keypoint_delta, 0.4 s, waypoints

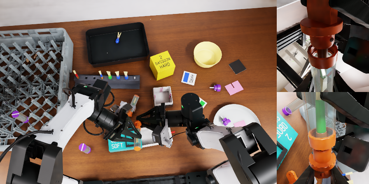R -3 786 198, -99 17 1, -15 -86 49, 20. L -18 748 132, 81 42 -41, 57 -73 38, 21. Camera 915, -1 93 36, 100 1 0

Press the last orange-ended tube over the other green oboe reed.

R500500500500496502501504497 L502501503487516492510486508
